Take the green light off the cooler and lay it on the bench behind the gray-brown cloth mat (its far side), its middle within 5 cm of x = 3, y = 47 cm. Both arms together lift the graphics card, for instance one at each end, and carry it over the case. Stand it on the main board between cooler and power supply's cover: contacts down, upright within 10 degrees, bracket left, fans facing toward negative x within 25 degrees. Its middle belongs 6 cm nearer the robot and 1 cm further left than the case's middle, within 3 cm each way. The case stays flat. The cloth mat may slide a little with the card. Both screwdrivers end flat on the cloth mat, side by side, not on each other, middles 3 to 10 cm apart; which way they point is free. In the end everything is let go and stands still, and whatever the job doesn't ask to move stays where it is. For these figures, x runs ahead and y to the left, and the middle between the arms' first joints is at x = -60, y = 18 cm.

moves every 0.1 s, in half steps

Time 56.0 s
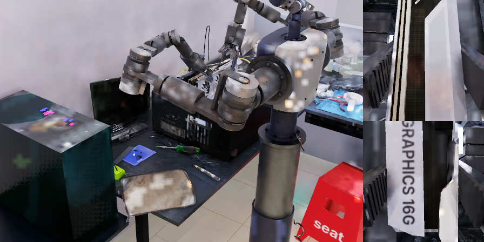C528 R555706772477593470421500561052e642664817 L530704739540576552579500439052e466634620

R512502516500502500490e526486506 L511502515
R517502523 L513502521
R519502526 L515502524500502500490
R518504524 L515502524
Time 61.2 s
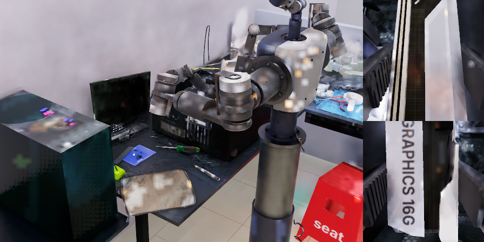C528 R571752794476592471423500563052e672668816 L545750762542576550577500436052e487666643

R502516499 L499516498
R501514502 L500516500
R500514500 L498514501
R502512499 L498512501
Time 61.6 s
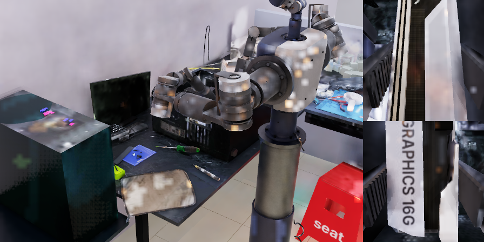C528 R571755794476593471423500563052e671670816 L545753762542576550577500436052e488668643

R503510500 L498510501
R501510502 L500508500
R500510500 L497508500
R500508500 L497508500
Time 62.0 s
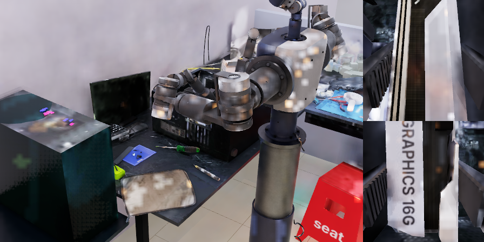C528 R571757794476592470422500563052e671670816 L545755762542576550577499437052e488670643

R500506500 L498508501
R501506502 L498506501
R501506502 L498506501
R500506500 L498504501
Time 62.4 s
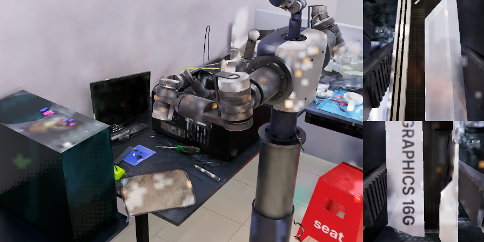C528 R571758794476592470422500563052e671671816 L545757762542576550577499437052e489671643

R500504500 L498504501
R502504499 L497504500
R501506502 L500504500
R501506502e497492502 L498504501
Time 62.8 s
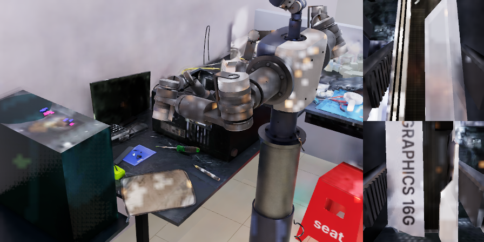C528 R571759794476592470422500563052e671671815 L545758762542576550577499437052e489671643

R500504500e497490502 L498506501
R500502503 L498504501
R500504500 L497504500
R500504500 L498504501
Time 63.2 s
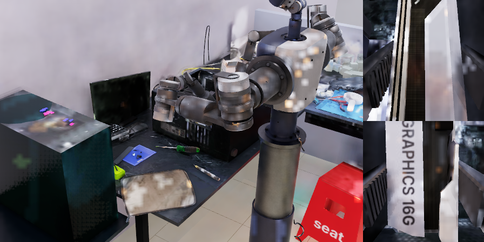C528 R571760794476592471422500563052e671670816 L545759762542576550577499437052e489672643

R501504502 L498504501
hold
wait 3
R500502500 L498502501
R500504500 L500504500
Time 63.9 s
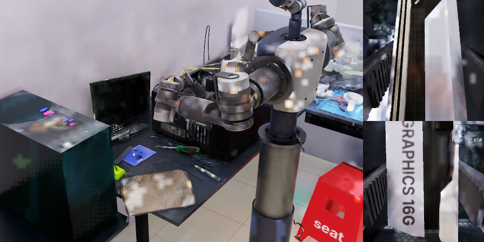C528 R571761794476592471422500563052e671670816 L545759762542576550577500437052e490673643

R500506500 L497506500
R500506500 L497506500
R502504499 L498504501
R501504502 L498504501
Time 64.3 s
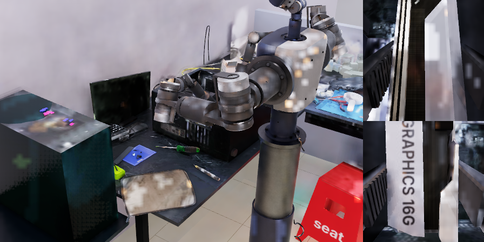C528 R571762794476592471423500563052e671671816 L545760762542576550577499436052e490674643

R501504502 L500506500
R500504500 L500504500
hold
R501504502 L498502501
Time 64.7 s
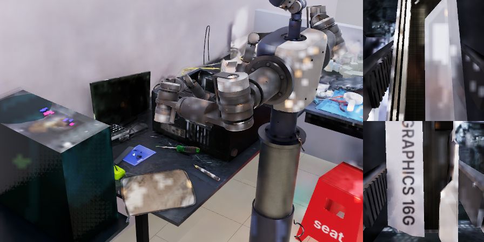C528 R571763794476592470422500563052e671671816 L545761762542576550577499437052e490674643

R501504502 L498504501
R500504500 L498506501
R500504500 L498504501
R502506499 L500504500
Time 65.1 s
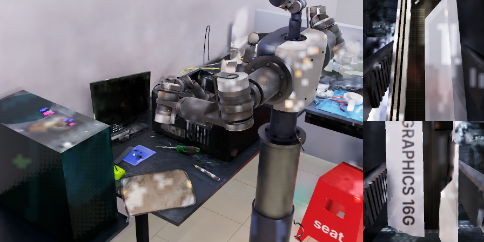C528 R571763794476592471423500563052e671671816 L545762762542576550577500436052e490675643

R500506500 L497506500
R500500500 L500500500
R500500500 L500500500
hold
hold
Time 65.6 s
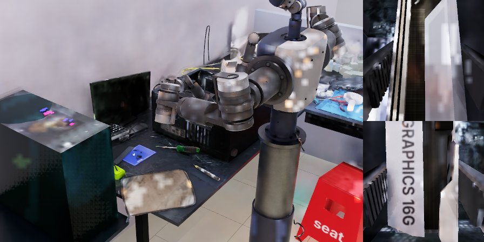C528 R571763794476592471423500563052e671671815 L545762762542576551577500436052e490675643

R501500502500500500514 L500500500500500500514
R501500502500500500512 L500500500500500500513
R500498500500500500510 L500498500500500500511
hold
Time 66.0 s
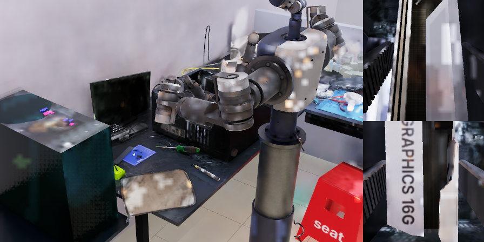C528 R571763795476593471422500563061e671671816 L545762762542575551577500437061e490674643

R500470500 L500470500
R500442500 L500442500
R498416504 L498414501
R496398505 L497398502
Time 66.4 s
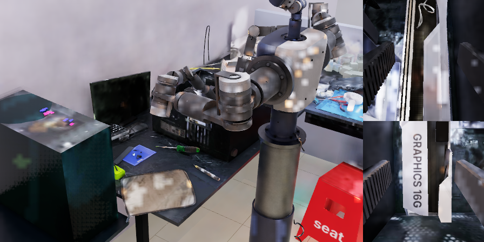C528 R572751794477593471422501563061e672667816 L545749762542576550578499437061e487665643

R499392513 L495390504
R506392518 L497390502
R502436513 L497436502
R496480508 L497480502
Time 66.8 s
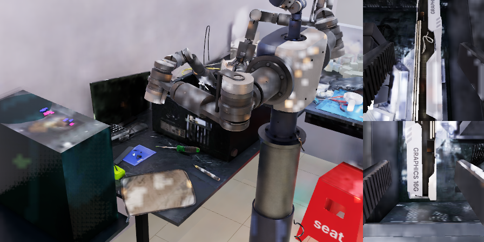C528 R572734797476593471422499563061e672661817 L544731763541575551578500437061e484653642

hold
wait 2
L479502485499508508500e494488495
L420502452495524531500e480460483
L355492417492538553500e468428469
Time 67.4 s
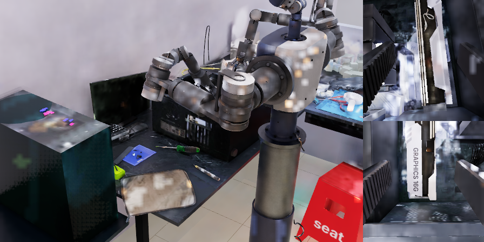C528 R572734797476593471422499563061e672661817 L533733754535583543567510427061e482648640

L320474399488542558500e462408458
L328460400485536551500e469414458
L379464432489522533500e482442469
L451480477497508512500e493474488
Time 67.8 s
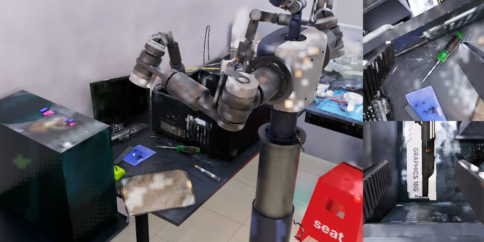C528 R572734797476593471422499563061e672661817 L504727737516594530544520412061e477634633

L489494495
hold
hold
hold
L493526500501506504500e500512503
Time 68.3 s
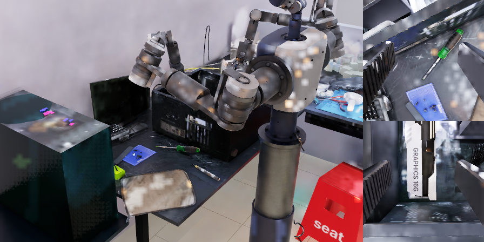C528 R572734797476593471422499563061e672661817 L503727737515594530542521412061e476635633

L479590498503520515500e495544504
L473658490508536524500e491582504
L485700476508550529500e491606501
L506704464506556528500e497612500
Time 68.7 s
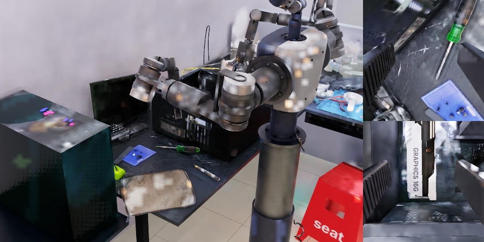C528 R572734797476593471422499563061e672661817 L498760736505594533507533406061e475649634

L525674460505550521500e503598498
L528612470503532510500e502564496
L513544483500512503500e502528499
L504508495
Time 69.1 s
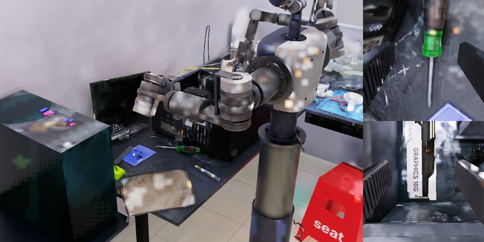C528 R572734797476593471422499563061e672661817 L502780730505594533485534407062e476662633

hold
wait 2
L498528507e509524506
L499580516e529570513
L504592512499502498500e535578514
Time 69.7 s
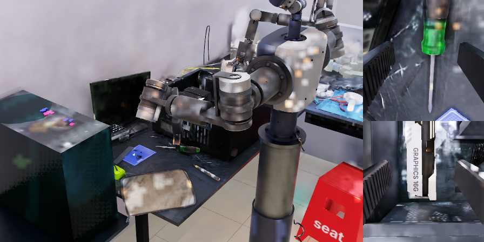C528 R572734797476593471422499563061e672661817 L499786732504594535485535407062e478668634

L511550502e520542507
L504514499
hold
hold
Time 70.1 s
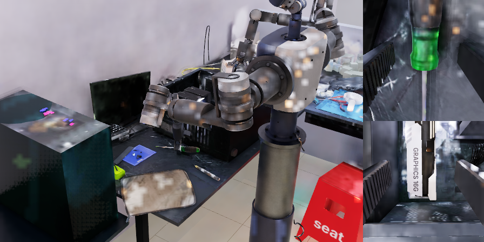C528 R572734797476593471422499563061e672661817 L500794732505594533484534407062e480673635

hold
hold
L500500500500500500460
L500500500500500500460
L500500500500500500462
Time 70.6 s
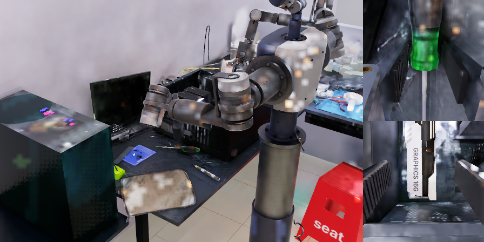C528 R572734797476593471422499563061e672661817 L500794732505594533484534407030e480673635

L500500500500500500481
L500500500500500500485
L502500499500500500485
L500500500500500500485
L499464496
L499428491
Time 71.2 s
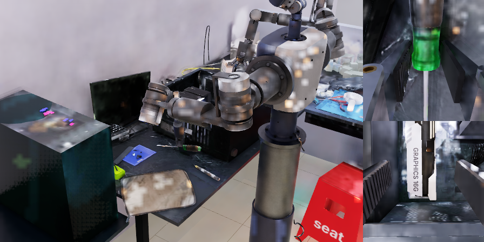C528 R572734797476593471422499563061e672661817 L502789731506594533484533407028e479670634

L492402493
L490392490
L492434496
L494480502
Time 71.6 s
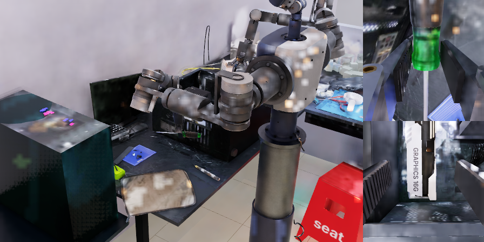C528 R572734797476593471422499563061e672661817 L501772731506594534484535408028e474657632

hold
hold
L500506490e494506492
L500518460496502495490e476524468
L502530424495504489490e455550431
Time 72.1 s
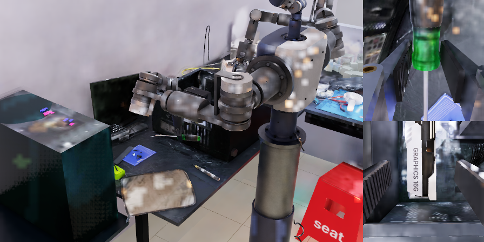C528 R572734797476593471422499563061e672661817 L501775725508594532483533407028e471661626

L494536398498502487490e442572396
L486538376499502486490e438584364
L470536364500500490490e449590342
L451532358e464588326
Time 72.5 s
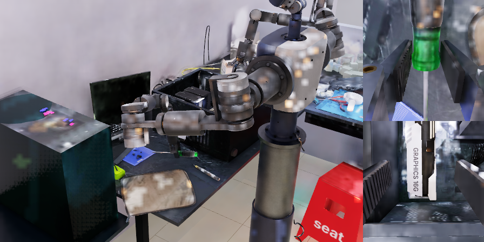C528 R572734797476593471422499563061e672661817 L496782699514594531482534408028e460677599

L438526354503496500490e482576320
L429522359505492506490e496558325
L428516372503492510490e508540348
L440508395500494510490e512524385
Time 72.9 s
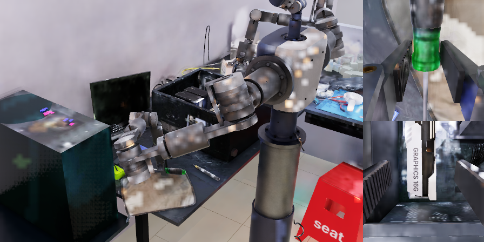C528 R572734797476593471422499563061e672661817 L482786672508594534483535408028e459689567

L463504436499494506490e510512433
L487502475e504504475
L498500494
hold
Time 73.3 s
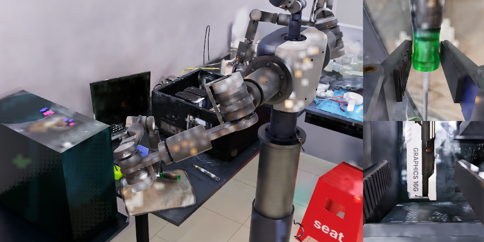C528 R572734797476593471422499563061e672661817 L478786666505594534485534407028e460690559

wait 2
L501512502e502506503
L501538502e508514507
L502542499e508516507
L502524496e505510504
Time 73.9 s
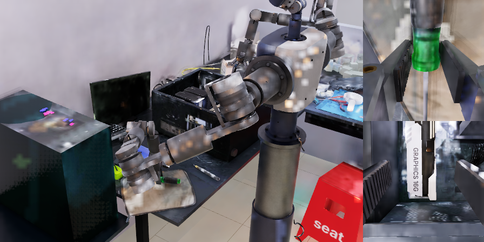C528 R572734797476593471422499563061e672661817 L478792666505594534485534407028e461692560

L502506499
hold
hold
hold
L500500500500500500517
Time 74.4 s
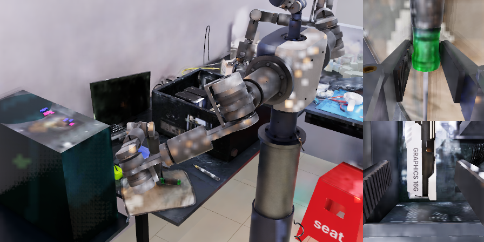C528 R572734797476593471422499563061e672661817 L478792665505594534485534407028e461692560

L500498500500500500517
L500498500500500500514
L500498500500500500505
L499464496
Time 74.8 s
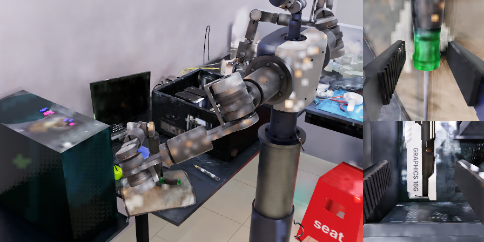C528 R572734797476593471422499563061e672661817 L478792665505594534485534407042e461692560

L499430491
L494404492
L492392489
L501398522501516502500
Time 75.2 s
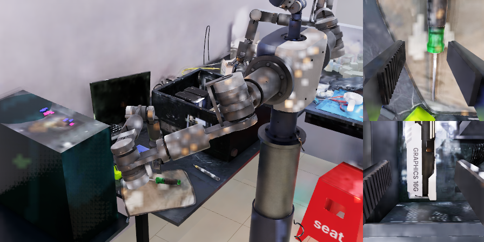C528 R572734797476593471422499563061e672661817 L479775663506594533484534407042e458685557

L510408555501530502500
L506446542501518502500
L499482516e501504512
Le504510499
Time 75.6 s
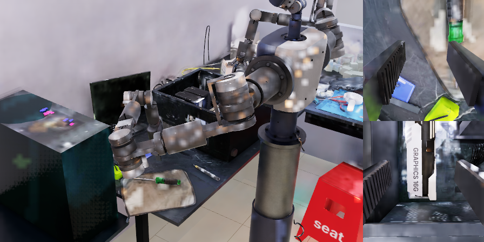C528 R572734797476593471422499563061e672661817 L480762670509594532472534410042e455680563

hold
hold
hold
L507508500498502501500e503510508
L530528503492512506500e510530535
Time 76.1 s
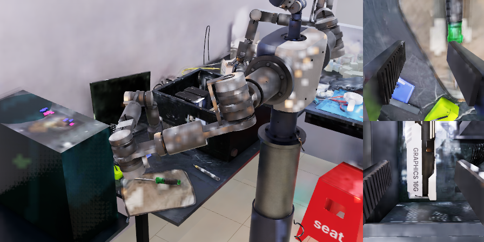C528 R572734797476593471422499563061e672661817 L480763670509594532471533410042e456681564

L560552511487526509500e522558568
L590564521484536512500e541584594
L613566526481538511500e565602613
L635558532483538510500e590612620
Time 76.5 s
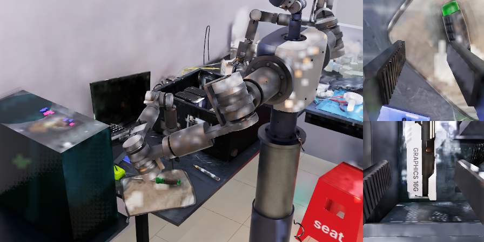C528 R572734797476593471422499563061e672661817 L497777672503599515445514418042e467700584

L646546534484534509500e615612617
L652530532485530506500e632602606
L649512525487524502500e637584593
L635498518490516500500e626564571
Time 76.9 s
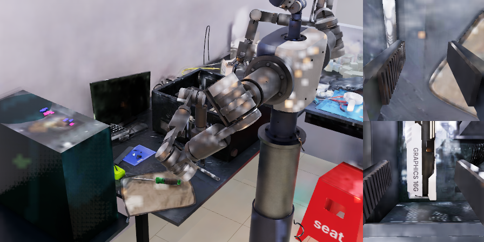C528 R572734797476593471422499563061e672661817 L520783677498600504430502428042e489718604

L605492512492510499500e604542550
L568492508495506496500e564524530
L532496504e526510508
L508498501
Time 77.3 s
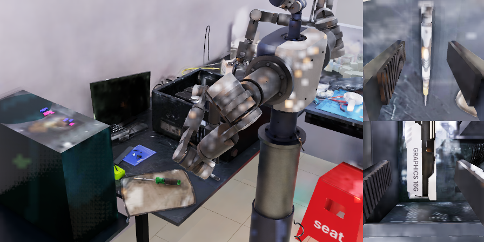C528 R572734797476593471422499563061e672661817 L536781679499600500427500432042e504724611

hold
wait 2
L500528500e505508489
L502582496e513522471
L502592489e514524465
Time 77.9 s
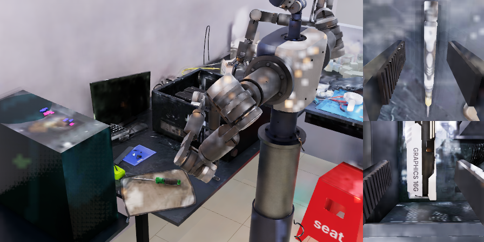C528 R572734797476593471422499563061e672661817 L536791679500600501427501432042e505726609

L501548487e507512482
L501512494
hold
hold
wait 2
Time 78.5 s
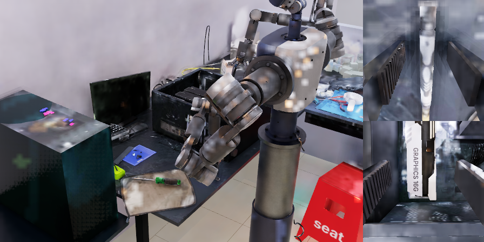C528 R572734797476593471422499563061e672661817 L536795678500600500427500432042e506727607

L500500500500500500460
L500500500500500500460
L500500500500500500470
L500500500500500500488
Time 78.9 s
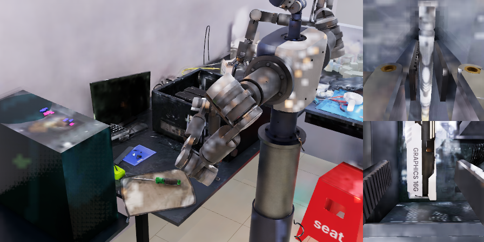C528 R572734797476593471422499563061e672661817 L536795678500600500427500432013e506727607

L500500500500500500488
L500500500500500500488
L498462501
L500426500
L500404507
L500394507e469458542
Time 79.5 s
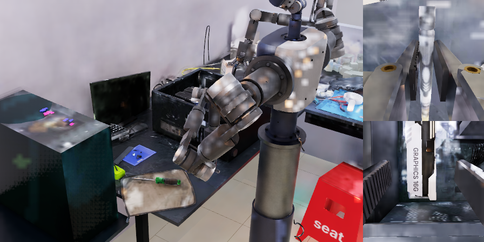C528 R572734797476593471422499563061e672661817 L536780676500600498427499431013e504724610

L499436508e474468529
L491482509
hold
hold
L473504490499490498490e490504483
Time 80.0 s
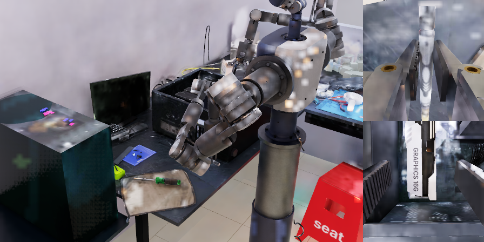C528 R572734797476593471422499563061e672661817 L534774677500600500428500431013e499721611

L398514463496468498490e464512440
L320522426493446498490e438516392
L282522392494436499490e431512362
L295516379494440502490e444506365
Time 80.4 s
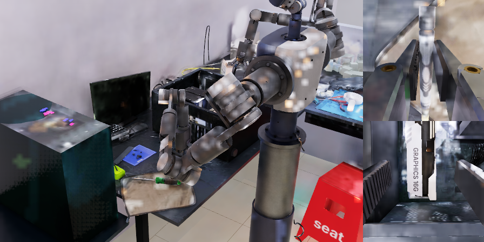C528 R572734797476593471422499563061e672661817 L499778662501600497458498409013e490723593

L363508407495460504490e466500409
L445502459498484501490e486498461
L490500490
hold
